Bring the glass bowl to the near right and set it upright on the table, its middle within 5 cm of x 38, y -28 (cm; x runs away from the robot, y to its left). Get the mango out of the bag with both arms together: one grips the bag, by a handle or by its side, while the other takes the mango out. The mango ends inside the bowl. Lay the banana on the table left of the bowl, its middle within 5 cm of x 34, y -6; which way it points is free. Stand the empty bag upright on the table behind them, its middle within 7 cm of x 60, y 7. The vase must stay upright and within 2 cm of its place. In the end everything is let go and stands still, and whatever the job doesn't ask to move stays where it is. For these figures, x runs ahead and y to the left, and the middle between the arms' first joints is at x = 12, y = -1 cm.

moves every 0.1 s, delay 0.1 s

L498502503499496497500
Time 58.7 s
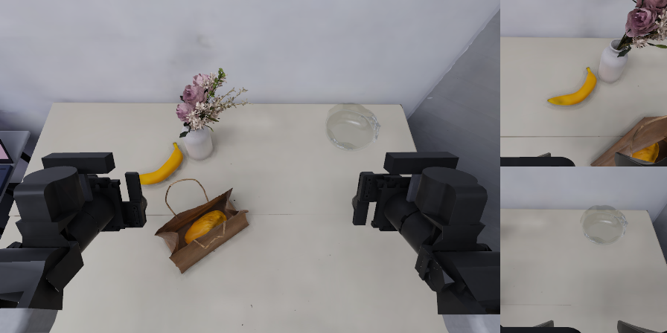C562 R565633297499564577600503499074 L441636297498566575600498504074

L497504506498492495500
L493509514496482488500
L490517521493473483500
L485526526489464477500
L482529527488458474500
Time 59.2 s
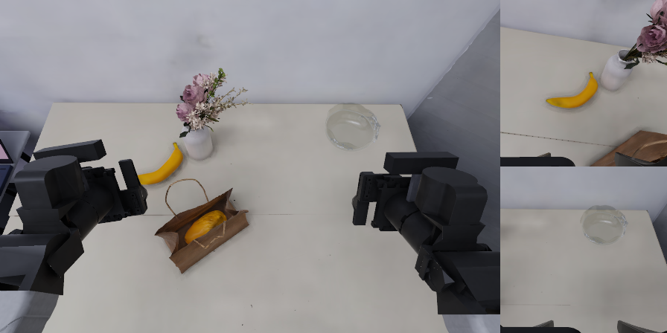C562 R565633297499564577600503499074 L440637303494570572596485523074

L482528529489454472495
L483527530490452472495
L487528530490451472500
L490530529490451471500
L495533529491451471500
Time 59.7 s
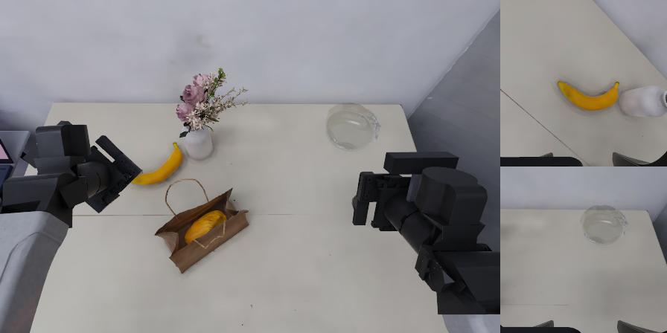C562 R565633297499564577600503499074 L437646314484584552559465573069

L498534529491451471500
L501536528490451472495
L502536529490451471495
L503537529491452472500
L504539530491453472500
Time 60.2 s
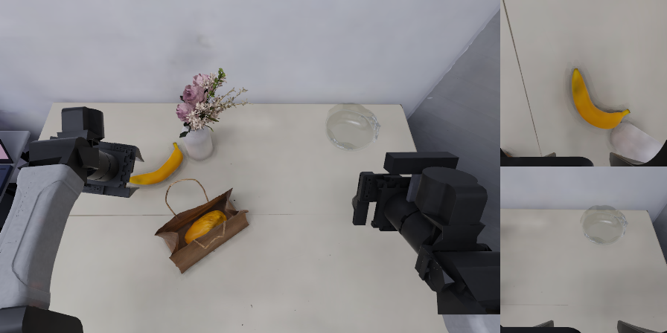C562 R565633297499564577600503499074 L437656326488594533497467594064

L505536525492460476500
L505534521492467479500
L502524511494478486500
L500517505496486491500
L498513501496492495500
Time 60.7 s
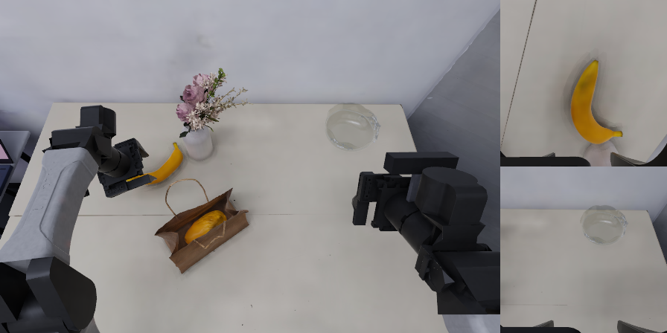C562 R565633297499564577600503499074 L440664334498597525457477587064

L498513499496495496500
L498513499496497497500
L498514498496498498500
L497514498496499498500
L497515498496499498500
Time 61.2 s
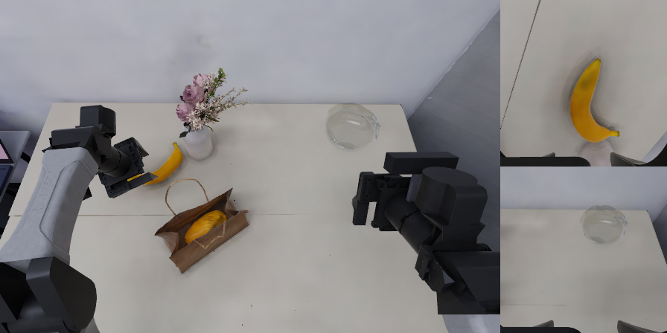C562 R565633297499564577600503499074 L440663334499597525454477586064

L497515498496499498500
L497515498496499498500
L497515498496499499500
L498515498496499499500
L497515498496499499500
L497520499496499499500
L497525500496499499500
L496539501495499499500
L496554499493499498500
L496569496491499498500
L495575494489499498500
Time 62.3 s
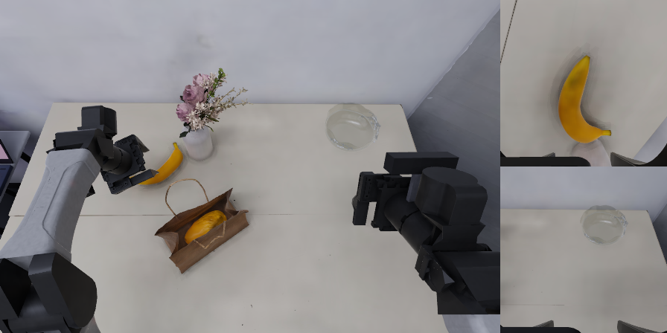C562 R564633297499564577600503499074 L439666339499595530454472584064

L496568492489499498500
L497559492491499498500
L497548491492499498500
L498541489492499498500
L498536488492499498460
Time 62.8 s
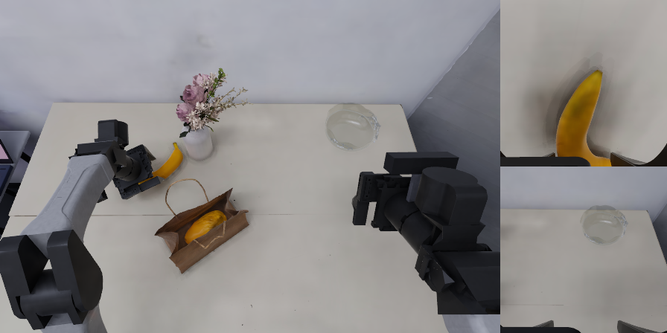C562 R564633297499564577600503499074 L438681341499596528454474585064

L498533487492499498460
L498531487492499498460
L498530486492499498472
L498529486492499498476
L498529486492499498476
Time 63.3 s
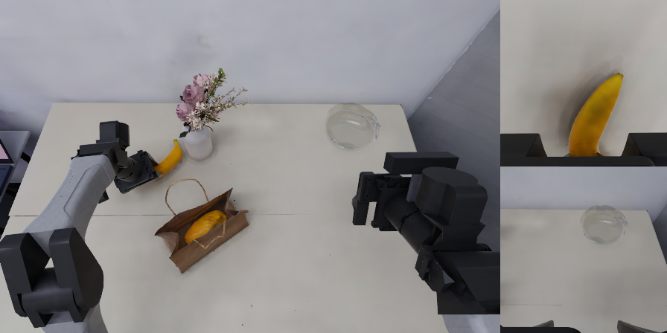C562 R564633297499564577600503499074 L438682341499596528454475585025

L498522485492499498476
L497516484492499498490
L495501481492499498490
L494485480493499499490
L492467479496499499490
L491449483
L490431487505500501490
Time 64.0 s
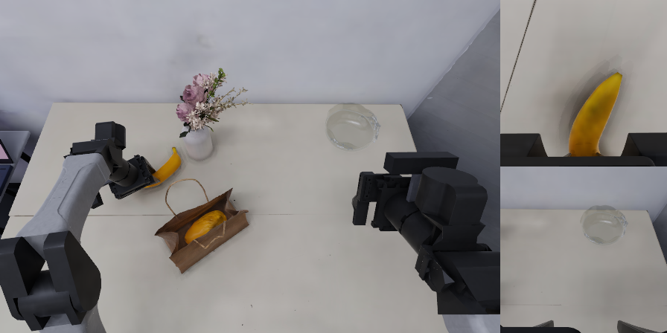C562 R564633297499564577600503499074 L438679333501598517452485586024

L490421489509501501490
L491424487509501501490
L493433485507502501490
L495452487505502500490
L496466490503502500490
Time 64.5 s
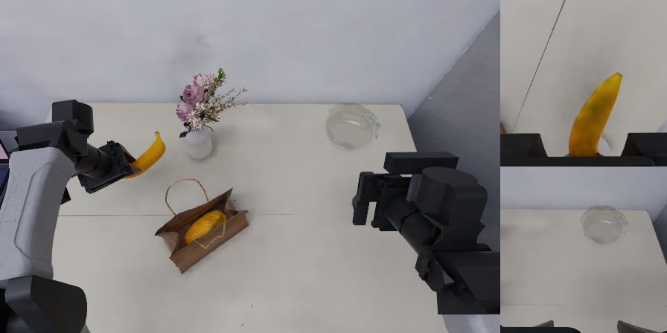C562 R564633297499564577600503499074 L434652328499597524451478584024

L498482493
L499491496
L499495497
L499496497
L499496497
L499496497
L499496497
L499496497
L499496497
L499496497
